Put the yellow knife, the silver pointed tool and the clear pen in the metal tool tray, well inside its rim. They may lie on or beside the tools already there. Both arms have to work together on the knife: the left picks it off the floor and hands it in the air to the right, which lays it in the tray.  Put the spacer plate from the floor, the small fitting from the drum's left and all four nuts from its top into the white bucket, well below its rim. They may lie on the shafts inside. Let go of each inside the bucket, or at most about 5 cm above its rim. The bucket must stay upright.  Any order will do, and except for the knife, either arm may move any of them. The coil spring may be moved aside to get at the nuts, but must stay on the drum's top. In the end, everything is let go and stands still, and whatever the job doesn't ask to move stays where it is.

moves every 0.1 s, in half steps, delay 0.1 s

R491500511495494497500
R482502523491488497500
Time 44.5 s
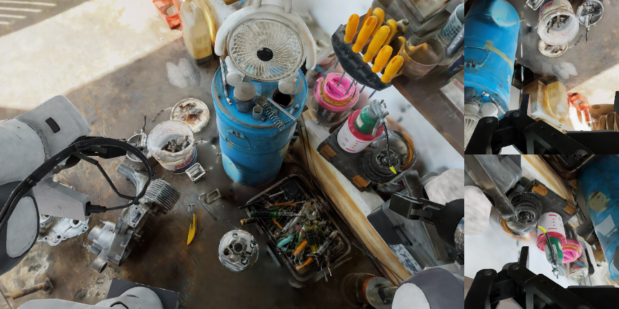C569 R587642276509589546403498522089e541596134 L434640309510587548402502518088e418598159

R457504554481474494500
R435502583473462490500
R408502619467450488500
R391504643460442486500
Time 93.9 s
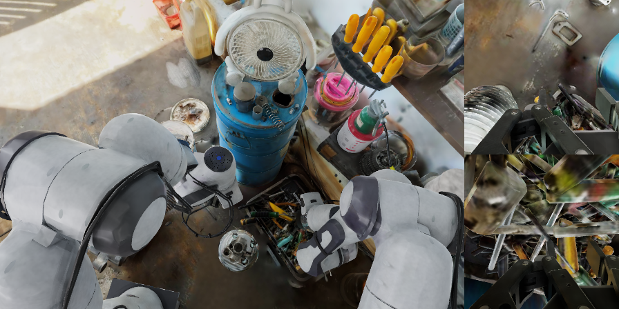C569 R556799293479596517439500421040e577638269 L488754310496600501532500595056e452592270

R504496499 L503504501
R504496499 L503504501
R504496499 L503504501
R504496499 L503504503
R502496499 L503502503
R500496500 L503502503
R500496500
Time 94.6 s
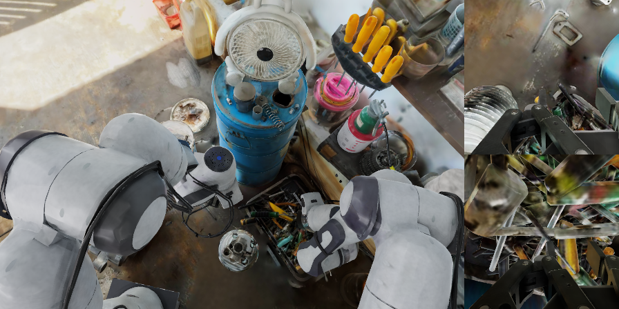C569 R557799293480596516439501421040e577638269 L488755310496600501532500595056e452592270

R500496500
R499496498
R499496498
R499496498
R499498496
R499498496
R498498494
R498498494
R499498496
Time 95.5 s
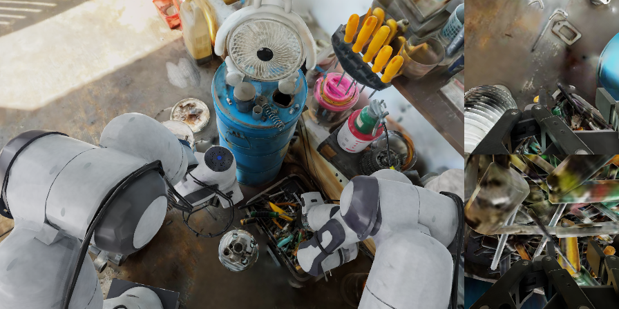C569 R557798294480596517439501421040e577638269 L488755310497600501532500595056e452592270

hold
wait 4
R500484500 L497514503500496500500
R500464500 L494528508498490501500
R504432501496504495500 L485560520500478500500
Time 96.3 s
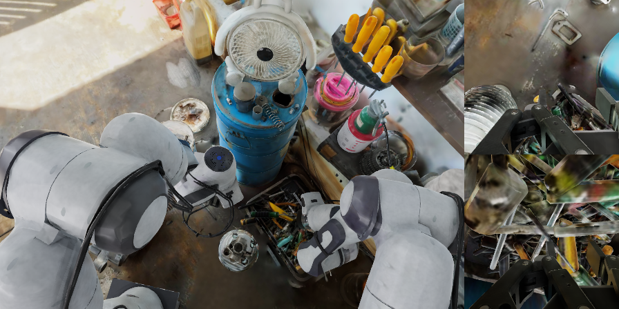C569 R557797293480597516439501421040e577636269 L488755310497600501531500595056e453593271

R508404499490508489500 L481590532499470498500
R515390501484514482500 L473628540501456497500
R521384501479520480500 L471658545503444497500
R524392503481520481500 L472676549504434499500
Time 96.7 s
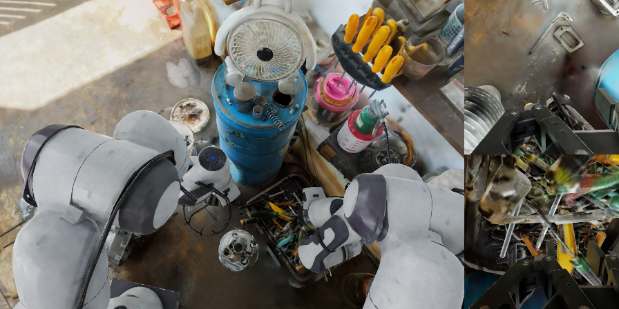C569 R558787294485598512435500424040e574624266 L484766313499600500515500599056e456602278

R521404501484518484500 L472684549503428501500
R516430499490514489500 L478676549501434508500
R513452500494512494500 L482662548497440511500
R506478500497508497500 L489638544498454513500
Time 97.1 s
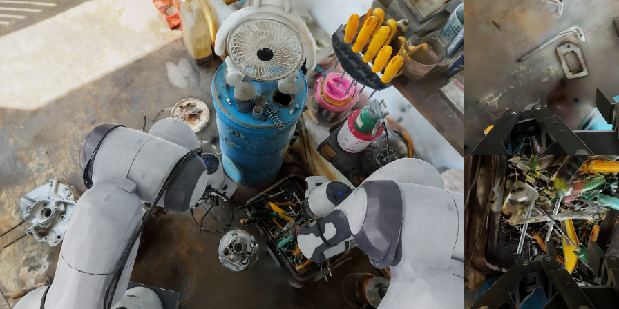C569 R562772294496600504429500430040e569607259 L479792318498600499480501598056e462624288

R501494504 L491620537496464514500
R497502505 L494596525497476511500
R497504509 L496580518499484509500
R496504512 L497560511498490507500
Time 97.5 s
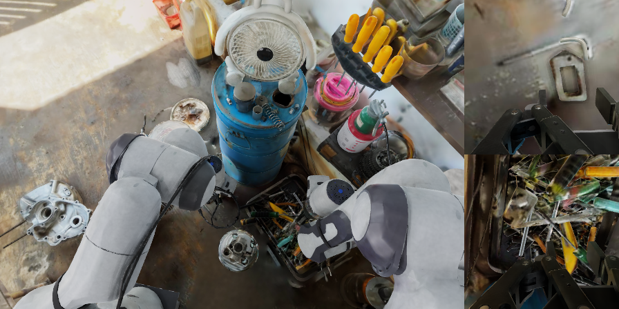C569 R563770293497600503427500431040e568604257 L478810322495600497462501593056e464642292

R496504512 L496544508498494507500
R496504512 L497524505500496506500
R497504511 L497510505500498506500
R501504510 L497502505500498506500
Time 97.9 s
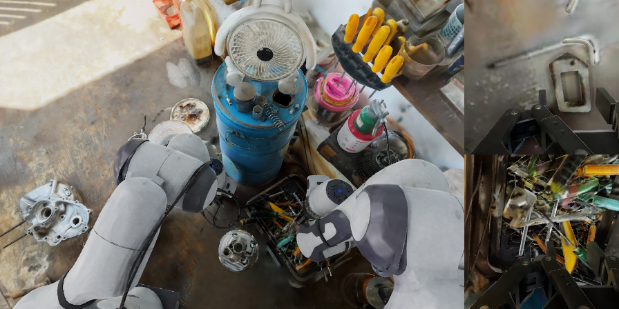C569 R562770293497600503426500432040e568604257 L477817323494600497460501592056e465649293

R503504509 L497498505500498506500
R502506506 L495496504500498506500
R503506503 L494496502498498507500
R502506499 L494496502
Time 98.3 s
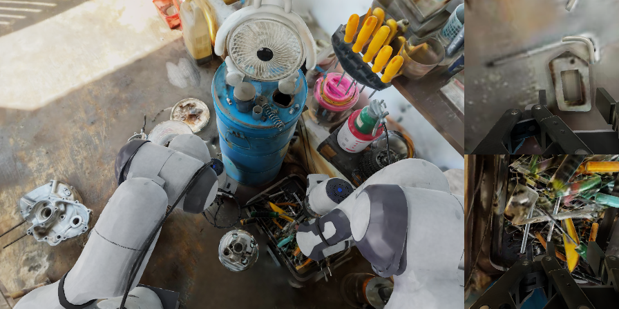C569 R562770295497600504426500432040e568604257 L478817323493600497460500592056e465650292

R502506499 L497496503
R502506499 L497496503
R500506500 L496496501
R500506500 L497496499
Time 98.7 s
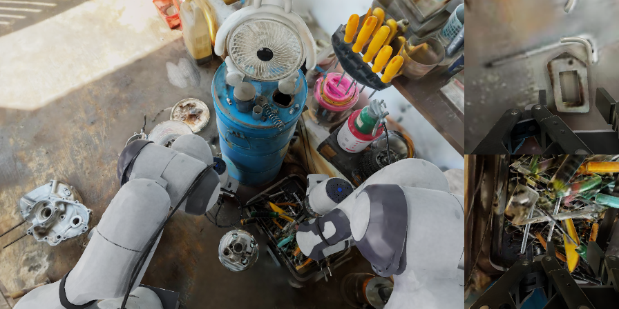C569 R562770295497600504427500432040e568604257 L477817323491600496459500591056e466650292

L497496499
L499496498
L499496498
L499496498
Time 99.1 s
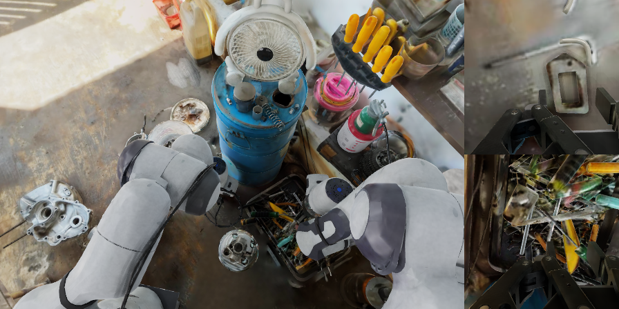C569 R562771294497600503427500432040e568605258 L477817323491600496459500591056e466650292

L499496498
L499496498
L500500500499492498500
L501504502499484498500
L503510501499478498500
L505518503499474498500
L507522502499482498500
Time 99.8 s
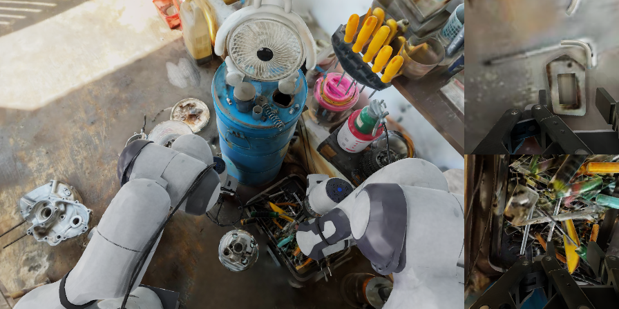C569 R562771295497600503427500432040e568605258 L476817324491600496453499588056e466650292

L507528502499490498500
L507532502501494497500
L507536502
L506538500
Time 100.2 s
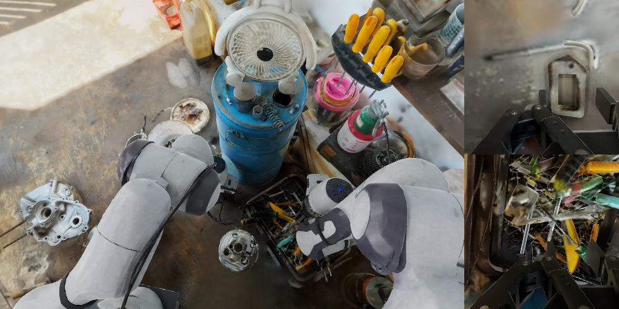C569 R562771295497600504427500432040e568605258 L476818324491599495448499585056e466650292

L507536502
L508534504
L508530504
L509526503
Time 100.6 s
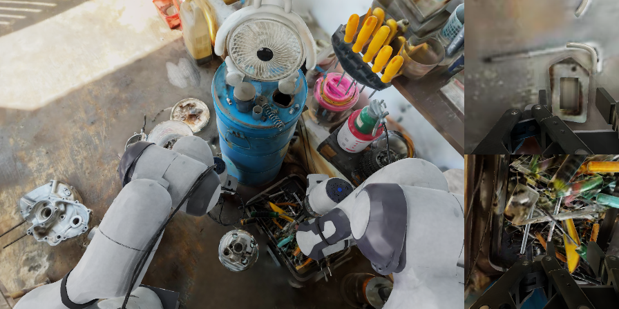C569 R562771295497600504427500432040e568605258 L476820323491599495447499585056e466652292

L509524503501500496494
L509522503501500496494
L508522504501500496491
L508522504
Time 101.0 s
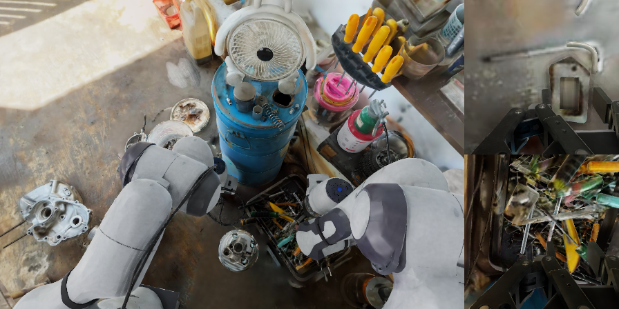C569 R562771295497600504427500432040e568605258 L476820323491599495447499585049e466653292

L507522502501500496494
L505516503
L503510503501500497460
L501502504501502497460
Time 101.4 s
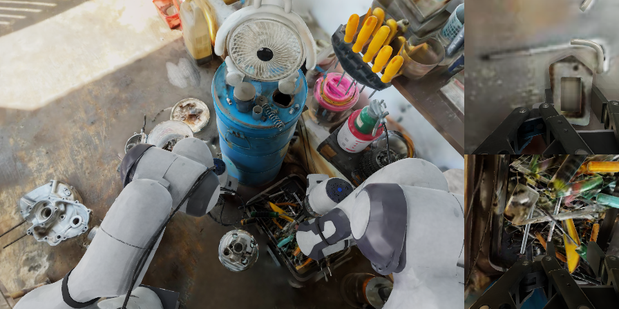C569 R562771295497600504427500432040e568605258 L477823323492600495447500585043e466655292

L500500500500500500460
L500500500500500500460
hold
hold
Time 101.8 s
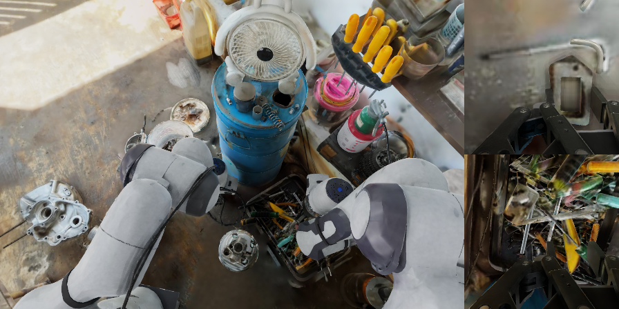C569 R562771295497600504427500432040e568605258 L477823323492600495446500584042e465654292

L503482501
L503462501
L502420506503496495490
L499378511505494490490
L477330518515486476490
L452294520522482465490
L425280521524478465490
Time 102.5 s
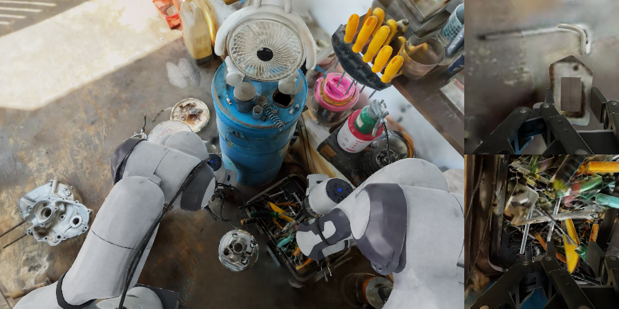C569 R562771295496600504427500432040e568605258 L478812329499600501442499582042e461646293

L409278517521476468490
L404288527515474476490
L407298537511472484490
L408322560506468494490
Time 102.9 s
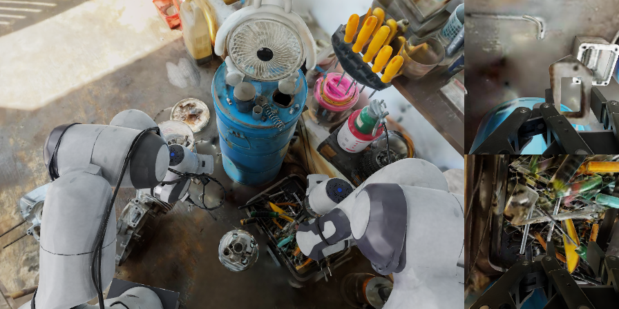C569 R562771295496600504427500432040e568605258 L464785339514598515429499571042e441625294

L406344573500466500490
L406392592491462505490
L404430612486458509490
L416488616485460507490
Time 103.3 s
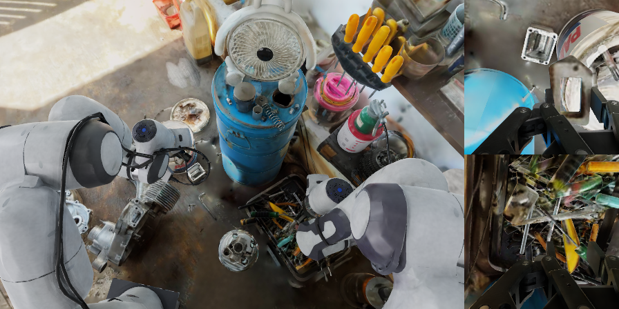C569 R562771295496600504427500432040e568605258 L446764356510598518415499553042e427611289

L430534614487464504490
L459580581490474501490
L480614553494482500490
L494622527496490501490
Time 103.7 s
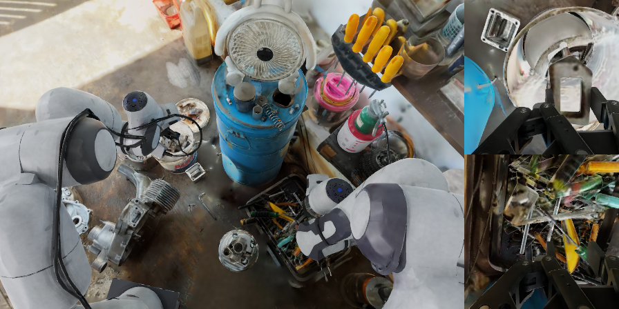C569 R562771295496600504427500432040e568605258 L436766369506599514409500541042e424614290

L502614512
L504584511
L505554515
L503524516
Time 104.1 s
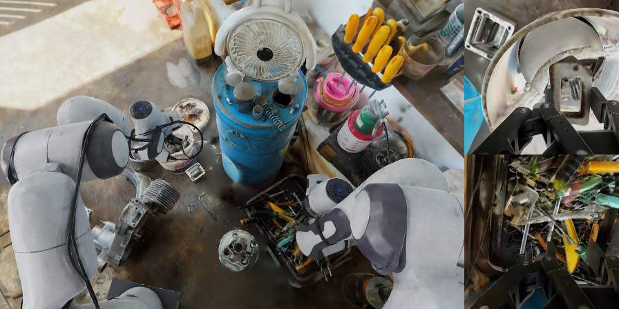C569 R562771295496600504427500432040e568605258 L436784369506599511407502538042e423629296

L502502514
L502492512503500503514
L501488508503500503514
L501490504503500503514
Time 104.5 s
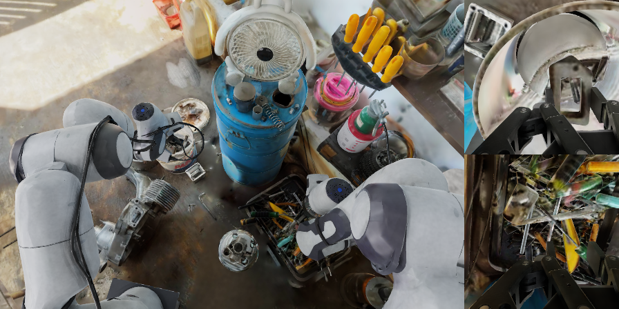C569 R562771295496600504427500432040e568605258 L436787371506599511407502538044e424632297

L501492502503500503510
L501492502
L502492499
L501492497
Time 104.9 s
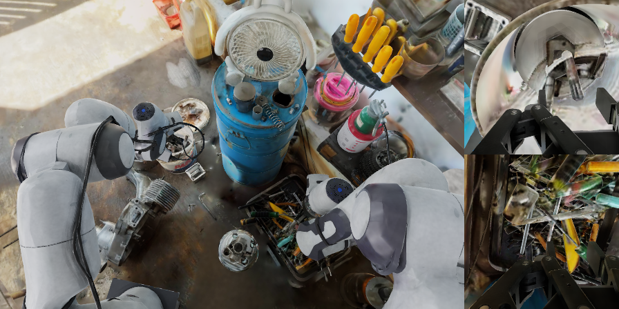C569 R562771295496600504427500432040e568605258 L436786371505599513407500538056e425632297

L499492496
L496492495
L496494495
L497494492
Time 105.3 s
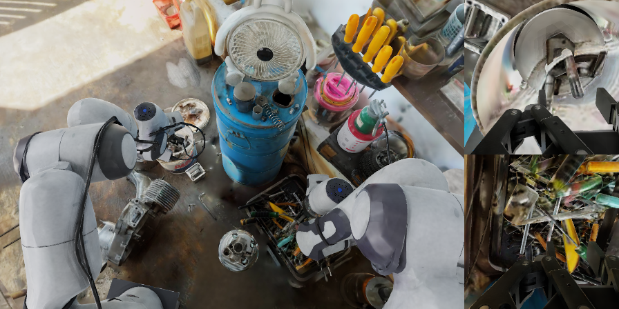C569 R562771295496600504427500432040e568605258 L436786372505599513407499538056e426632297

L499496492
L502498493
L501500496
hold
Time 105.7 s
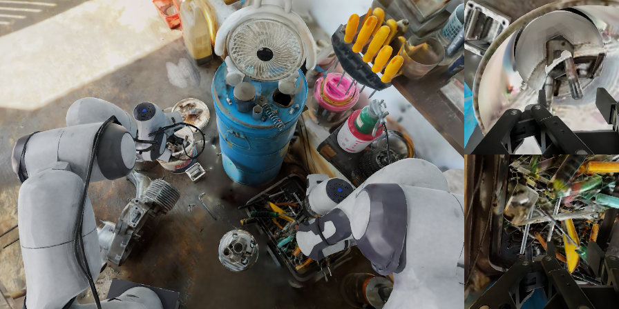C569 R562771294497600504427500432040e568605258 L436785371505599513407499538056e426631297

hold
L501482502
L501462502
L503418501
L504382499498502501500
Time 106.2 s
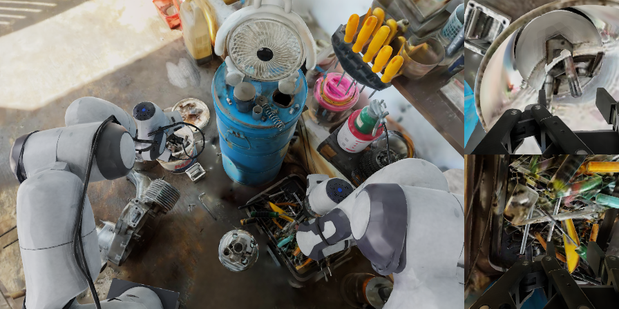C569 R562771294497600504427500432040e568605258 L436783371505599513407499538056e426629296

L515342489498508507500
L527314479498512513500
L536300469498516520500
L544296462498518526500
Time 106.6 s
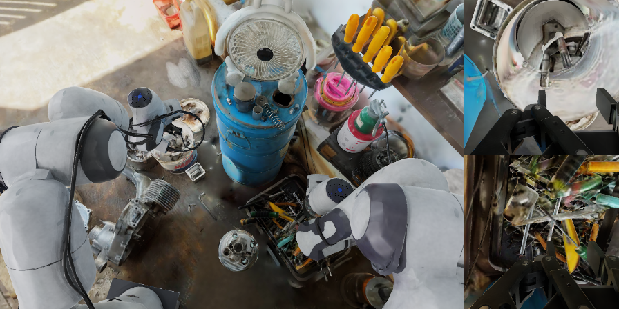C569 R562771294497600504427500432040e568605258 L438762373503599516409496540056e428613290

L544298460498520526473
L543300463498522526473
L540306468497526524474
L536310474497530522491
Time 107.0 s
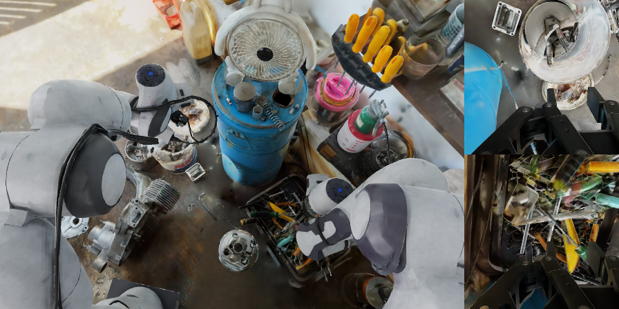C569 R562771294497600504427500432040e568605258 L447732369495599516414487549034e436592274

L539312479494534519500
L546316481492540515500
L562320484490544509500
L576322488489548504500
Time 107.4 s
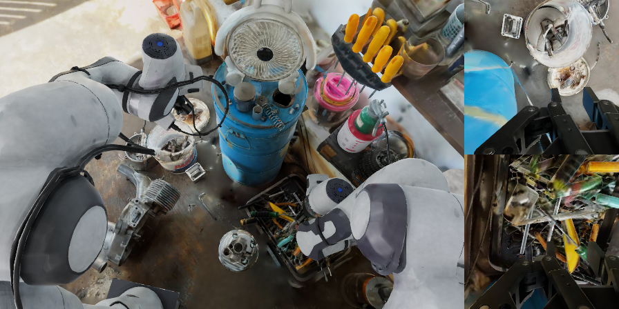C569 R562771294497600504427500432040e568605258 L455703365490598515424483562029e438580257

L600334490487552498500
L618344493485558492500
L637380495484562489500
L648412496483562487500
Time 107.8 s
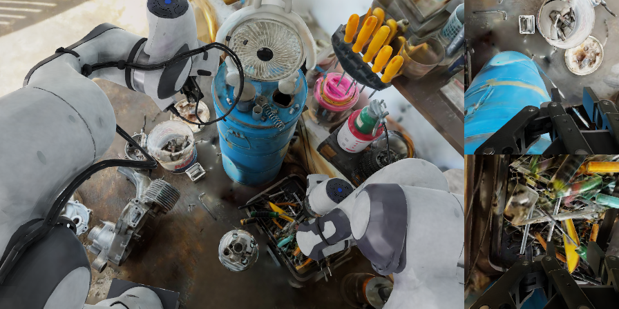C569 R562771294497600504427500432040e568605258 L470678360495599511442488581029e438575245

L637470501484556489500
L625514507485550488500
L588554517489536491500
L556576528490524495500
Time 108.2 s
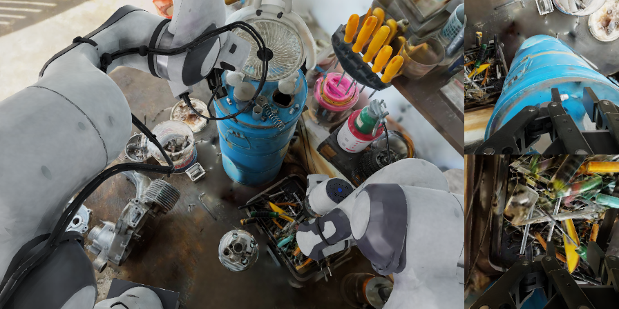C569 R562771294497600504427500432040e568605258 L490671356504600505465496594029e441575245

L530570534495514497500
L521554537499510496500
L518530536501506497500
L515510533501506497500
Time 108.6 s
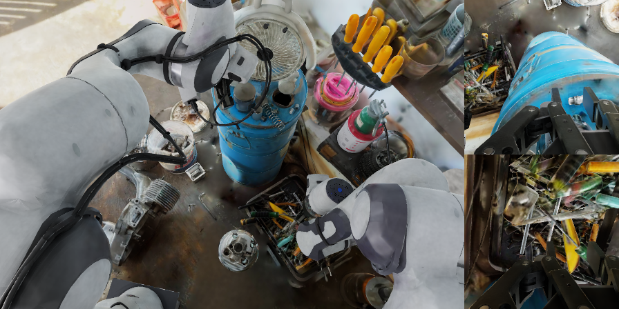C569 R562771294497600504427500432040e568605258 L493682356505600501471500596029e442578251

L512498530
L512496530
L511496528
L511496528
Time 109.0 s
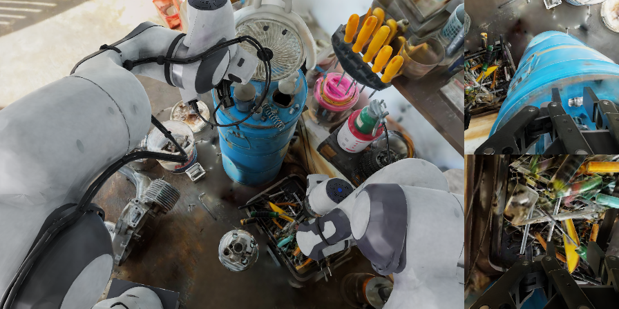C569 R562771294497600504427500432040e568605258 L494683356505600501471500596029e443578252

L511498526
L509502520
L506504513
L502504506
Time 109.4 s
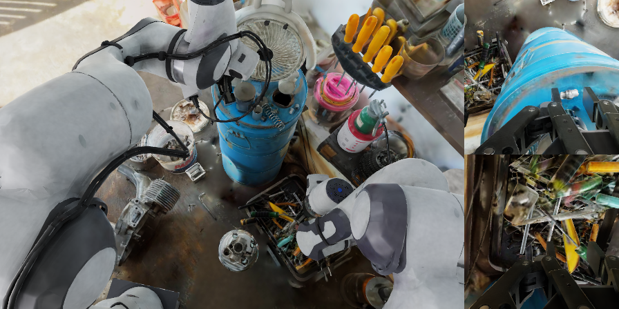C569 R562771294497600504427500432040e568605258 L495682359506600502473500596029e443579254

hold
L498498494
L496494493
L496494493
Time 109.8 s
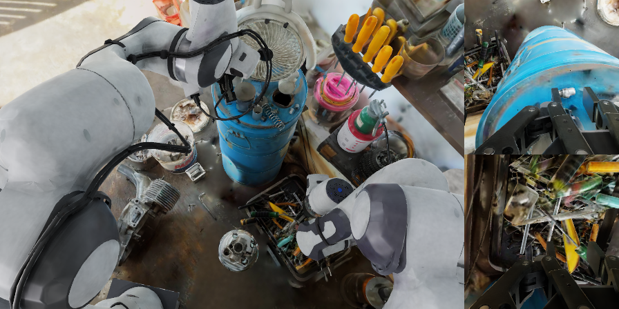C569 R562771294497600504427500432040e568605258 L496683360506600502473500596029e443580255

L496494493
L494496494
L494496496
L494496496
L494496496
L497506497501500497500
L497514497503500495500
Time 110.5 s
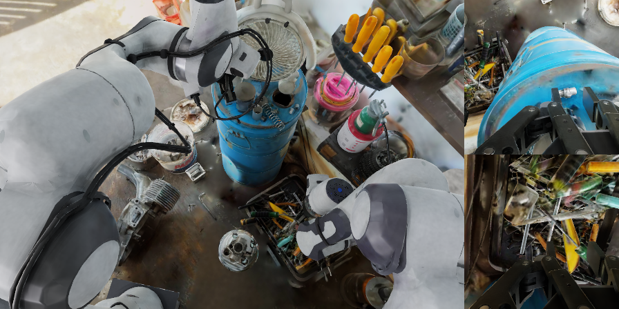C569 R562771294497600504427500432040e568605258 L496683360506600501473501596029e443580255

L497518497502500493500
L497522499504500492500
L500524500504500492500
L504522501502500493500
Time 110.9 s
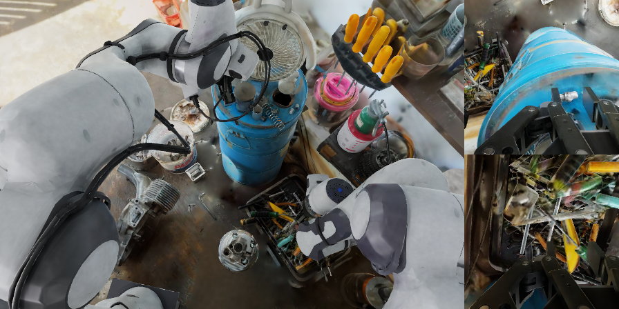C569 R562771294497600504427500432040e568605258 L495684360506600501474500597029e443580255

L506522500502500493500
L507522502502500493500
L508522504502498493500
L508522504502498493500
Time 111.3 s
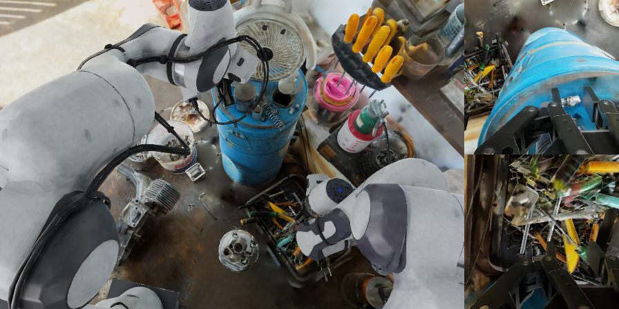C569 R562771294497600504427500432040e568605258 L495686359506600501474500597029e443580255

L508518506502498493500
L509516508502498493500
L509514508502498493500
L509514508502498493500
L509514508502498493470
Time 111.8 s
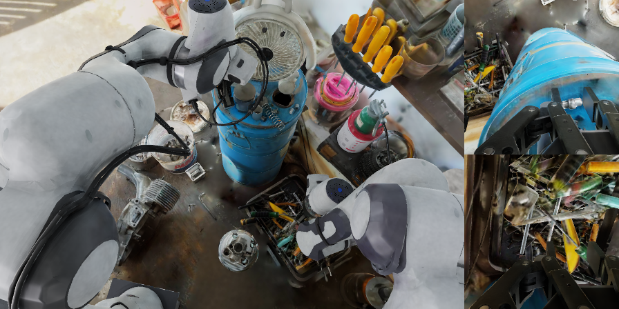C569 R562771294497600504427500432040e568605258 L495687359507600501474500597029e443580255

L506514506503500495470
L504512505501500497471
L503510501499500498478
L502510499499500498478
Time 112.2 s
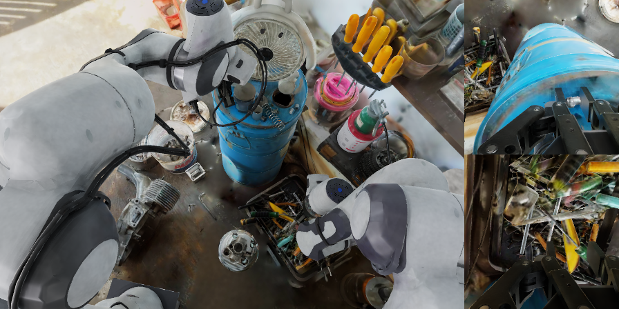C569 R562771294497600504427500432040e568605258 L495687360509600503474500596021e443580255

L502510499499500498478
L502510499
L501510497
L501510497
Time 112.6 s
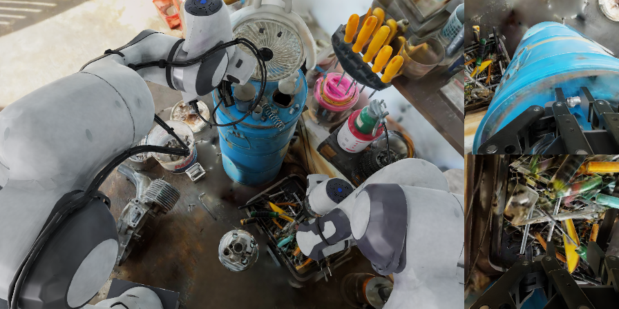C569 R562771294497600504427500432040e568605258 L496687360510599503474500596021e443580255

L501510497
L501510497
L501510497
L501510497
L501510497
L501510497
L501510497
L501510497
L501510497
L501510497
L501510497
L501510497
L501510497
L501510497
L499492498
L497474497
L489446497498498501490
L480416498498494501490
L445406505499484503490
L413404512501476502490
L377446517499464503490
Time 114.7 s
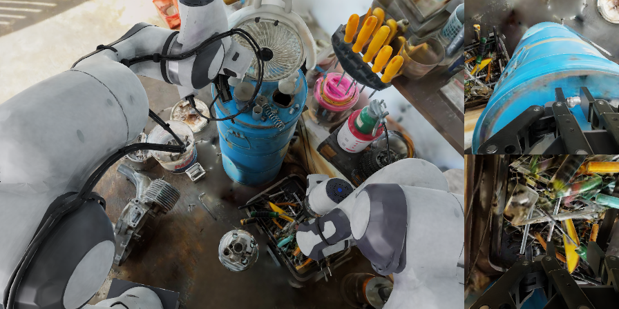C569 R562771294497600504427500432040e568605258 L491681362510599503469500595021e441579254

L353488521498456501490
L356548518496452501490
L366588517498450501490
L394620516500450500490
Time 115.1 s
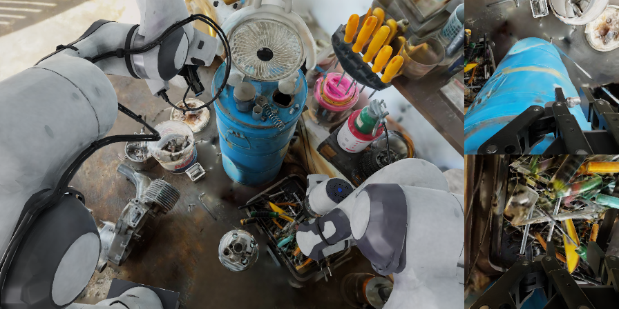C569 R562771294497600504427500432040e568605258 L471683366509600504452501588021e438579254

L414640520499452498490
L431650521499454498490
L438654523499456498490
L442656521502456499490
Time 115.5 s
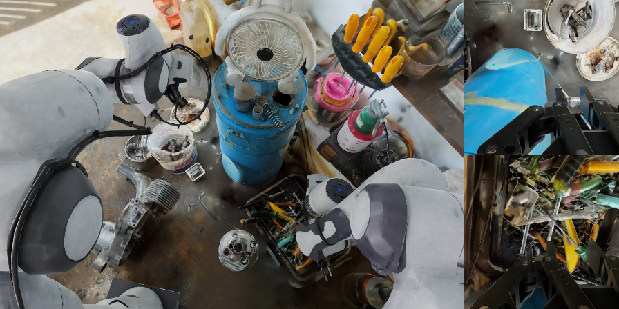C569 R562771294497600504427500432040e568605258 L456707367508599505433502575021e435583262

L444656523502456499490
L446656520504458501490
L448654521504460501490
L448656521504462501490
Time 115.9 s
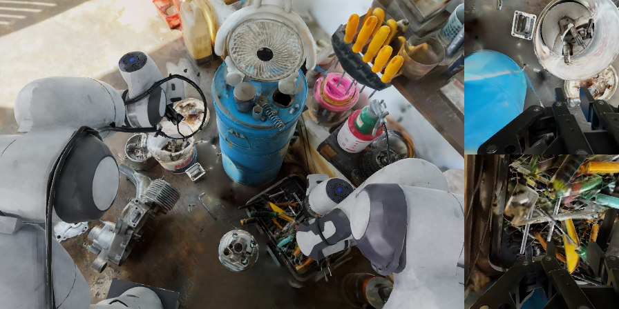C569 R562771294497600504427500432040e568605258 L445737368507599508418501557021e434596277

L449656523504464501490
L457648529504468501490
L463642533506472500490
L478626535504480501490
